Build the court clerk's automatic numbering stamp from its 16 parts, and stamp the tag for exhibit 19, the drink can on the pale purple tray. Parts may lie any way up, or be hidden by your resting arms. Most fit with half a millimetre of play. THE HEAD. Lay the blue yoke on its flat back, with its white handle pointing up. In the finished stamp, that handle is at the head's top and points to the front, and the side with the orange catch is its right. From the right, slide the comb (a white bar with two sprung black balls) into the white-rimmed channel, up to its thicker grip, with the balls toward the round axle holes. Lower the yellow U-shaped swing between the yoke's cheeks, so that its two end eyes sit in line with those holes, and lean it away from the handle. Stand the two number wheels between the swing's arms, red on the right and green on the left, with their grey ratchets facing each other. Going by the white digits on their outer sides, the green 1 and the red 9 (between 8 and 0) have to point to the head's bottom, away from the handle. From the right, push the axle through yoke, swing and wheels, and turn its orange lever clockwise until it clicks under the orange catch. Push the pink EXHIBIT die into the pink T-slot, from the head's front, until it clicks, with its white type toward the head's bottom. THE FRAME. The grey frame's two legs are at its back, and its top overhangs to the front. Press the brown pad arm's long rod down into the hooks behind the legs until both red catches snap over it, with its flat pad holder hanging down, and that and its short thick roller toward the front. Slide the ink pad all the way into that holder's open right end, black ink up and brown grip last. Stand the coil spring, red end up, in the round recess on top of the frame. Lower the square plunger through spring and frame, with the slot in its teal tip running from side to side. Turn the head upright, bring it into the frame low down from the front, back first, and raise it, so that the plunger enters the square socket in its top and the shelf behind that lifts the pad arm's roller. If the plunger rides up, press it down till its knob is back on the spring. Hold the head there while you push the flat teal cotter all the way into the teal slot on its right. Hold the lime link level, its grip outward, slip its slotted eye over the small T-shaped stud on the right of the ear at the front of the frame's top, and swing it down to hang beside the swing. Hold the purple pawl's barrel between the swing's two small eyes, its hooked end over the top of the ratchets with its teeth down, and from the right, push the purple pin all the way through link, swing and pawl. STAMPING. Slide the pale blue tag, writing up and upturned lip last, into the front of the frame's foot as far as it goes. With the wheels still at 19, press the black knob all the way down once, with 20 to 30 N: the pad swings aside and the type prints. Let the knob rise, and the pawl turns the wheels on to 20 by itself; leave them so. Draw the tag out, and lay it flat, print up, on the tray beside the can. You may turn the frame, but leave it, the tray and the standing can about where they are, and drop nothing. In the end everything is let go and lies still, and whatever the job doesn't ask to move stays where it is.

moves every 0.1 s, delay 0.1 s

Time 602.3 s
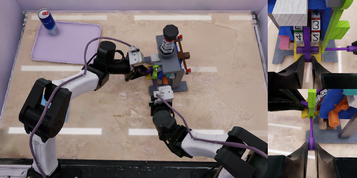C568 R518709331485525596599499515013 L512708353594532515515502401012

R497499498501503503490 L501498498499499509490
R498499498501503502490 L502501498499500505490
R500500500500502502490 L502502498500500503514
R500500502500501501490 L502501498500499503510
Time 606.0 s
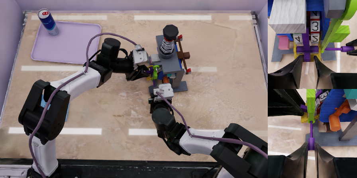C568 R518709333487524596599501513013 L512707353591539514514502401026

L485514493496499498535
L491525496496498495521
L498528495495499495514
L506529494495500496508
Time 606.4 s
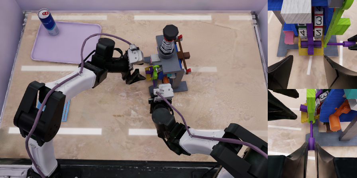C568 R518709333487524596599501513013 L508706354592536518517505402061

L509531493494501498507
L510536491494501500505
L508531487493501500500
L508524483493501500500
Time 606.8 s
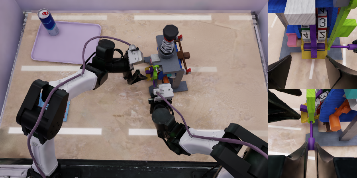C568 R518709333487524596599501513013 L510707355593532519517508402067

L507520485493502500500
L507519489493502500500
L504518492494502500500
L504518492494502500500
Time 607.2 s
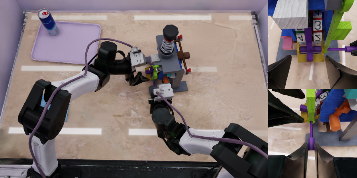C568 R518709333487524596599501513013 L512707354593531518517508402067

L504518492494502500500
L504519492494502500500
L503519492493502500500
L503519492493502500500
L503519492493502501500
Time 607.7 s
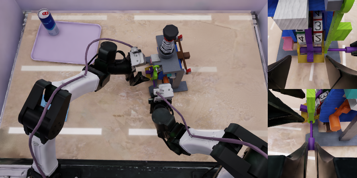C568 R518709333487524596599501513013 L512708354593531517516506402067

L502515493495501501500
L501507495497501500500
L500502497
hold
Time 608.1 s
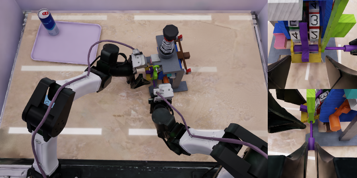C568 R518709333487524596599501513013 L513712352594532515515502401067

L498501499
L498502500
L498502500
L498502500
L498502500
L498502500
hold
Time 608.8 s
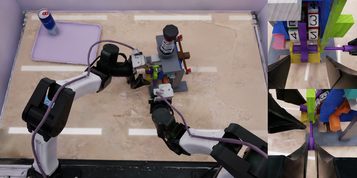C568 R518709333487524596599501513013 L513712352594532514515502401067

hold
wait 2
R501502499499500499507 L499504497499500501500
R501504499498500498500 L497508493498500501500
R501504502497498497500 L498508492
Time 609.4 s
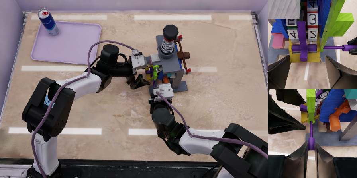C568 R518709333487524596599500513013 L513713351594532514515502401067

R499504506497497497500 L498508491496500501500
R499503511497496498500 L499506491496501501500
R497502514497496499500 L499505491495501501500
R496500517498497499500 L500505490495501501500
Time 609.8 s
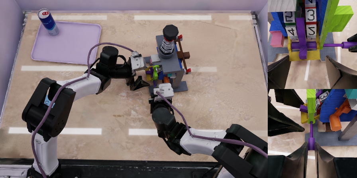C568 R519709334486525596599501514013 L513714351594532515515502401068

R496499516499498500500 L500505489495501501500
R495498515 L500505489495501501500
R495497514 L501502492495501501500
R495497512501499501500 L502500494495501501500
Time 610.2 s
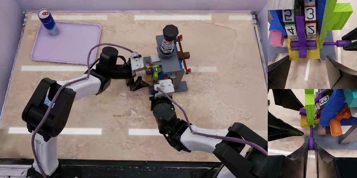C568 R519709335485527595599501515013 L512714350594531515515502401068

R495497511 L503498496496501501500
R495496510 L504496498497501500500
R495496510 L504496498497501500500
R495496510 L504496498497501500500
R495496510 L504496498497501500500
R495496510 L504496498497501500500
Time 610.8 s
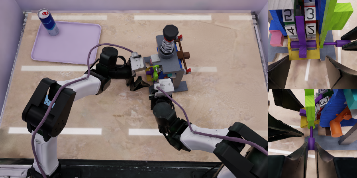C568 R519709336485527595599501515013 L512714350594532515515502401068

R496496509 L504496498497501500500
R496497506 L503496498
R497497503 L503497498
R497497501 L503497498
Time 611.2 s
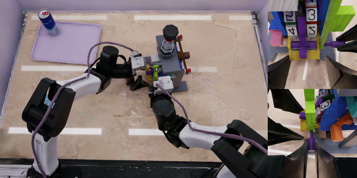C568 R518709338485527595599500515013 L513714351593533514515499401068

R497497500 L503497498
R498497500 L503497498
R498497500 L503497498
R498497500 L503497498
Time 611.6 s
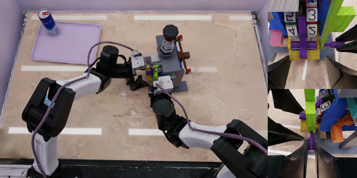C568 R518709338485527595599500515013 L513714351593533514515499401068

R498497500 L502498498
R498497500 L502497498
R499498500 L502498499
R499498500 L502498499
R499498500 L502498499
R499498500 L501498499
R499498500 L501498499
R499498500 L501498499
R499498500 L501498499
R499498500 L501498499
R499498500 L501498499
L501498499
R500500500 L499499498500500500500
R501503500499500499500 L498501496500499501500
R500504502499498498500 L498501496500498501500
R499505505498496497500 L498501495499497500500
R499503508498497497500 L498501493499497500500
R499502511498497498500 L499501492498497500500
R499500511 L499502492498497501500
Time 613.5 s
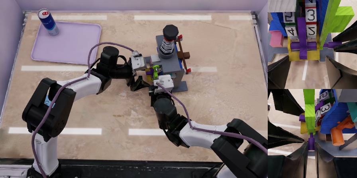C568 R518709340483527595599501517013 L513714350594532514515500401068

R498498511500499499500 L498502491497497501500
R498497510 L498503490496497502500
R498497508 L498503490497497502500
R499496507501501500500 L500501492497499501500
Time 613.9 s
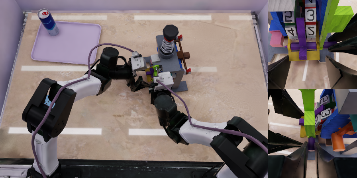C568 R518708342483527595598501518013 L513714350594531515516500401068

R499495506 L503500493497500500500
R499495506 L503499494497501500500
R498495505 L503499494497501500500
R498495505 L503499494497501500500
R498495505 L503499494497501500500
R498495505 L503499494
R498495505 L503499494
R498495505 L503499494
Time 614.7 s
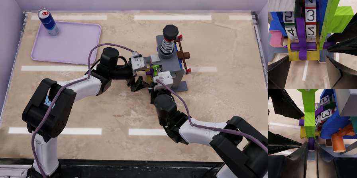C568 R518708342483527595598501518013 L513714350594531516517499401069

R498495505 L503499494
R498495504 L502500494
R498495504 L502500494
R499495504 L503500493
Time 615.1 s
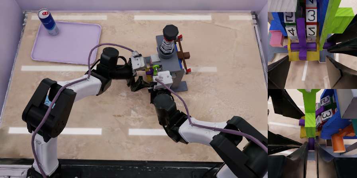C568 R518708342483528595598500518013 L513713350594531516517499401069

R499495504 L502500493
R499495504 L502500493
R499495504 L502500493
R499495504 L502500493
R499495504 L502500493
R499495504 L502500493
R499498502 L501500497499501500500
R500500500500500500500 L500501500500500500500
R500500500500500500514 L500501500500500500517
R500500500500500500512 L500501499500500500517
R500502499499500500509 L499500501501500500512
R505514493496499496500 L494500507
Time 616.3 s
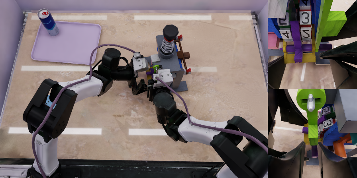C568 R516704344483522596598504517025 L515714348594531513515497401085

R507519491494499495500 L494500507
R507518492495499495500 L494500507
R509521488494500494500 L491503505501498501500
R511522486493500494500 L488505503500498502500
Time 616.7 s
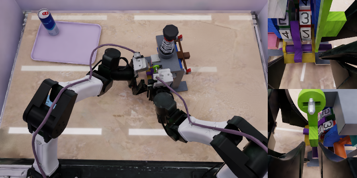C568 R517705343483524596598502517025 L515714348594531513515498401085

R511518483494501494500 L483504500
R511512482495502495500 L478504498499499502500
R509503479497503498500 L472502496
R506495478 L469502495498499503500
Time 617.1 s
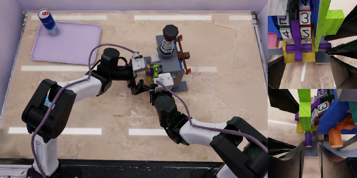C568 R520711339484531594598497518025 L513712348594531513514498401086

R506493482500503501500 L472505495498499503500
R502487483502501502500 L471501499499498502500
R499481482503500503500 L469499504501496502500
R498484485503500503500 L471500512503493503500
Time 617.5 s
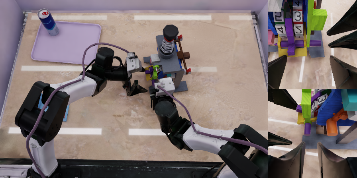C568 R520708334483530594598498519025 L510710343595529507509495401086

R499487490502501502500 L474502517504491503500
R503496496 L479506516504491504500
R504501497 L482511514503492504500
R503500497 L482512515503491505500
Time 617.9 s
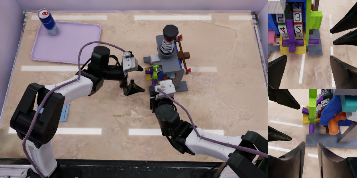C568 R519705332481528594598499520025 L508707344596528507509495401086

R503499497 L482511515503491505500
R502499497 L484510515503492504500
R502499498 L488507514503493504500
R501499499 L493504510502494503500
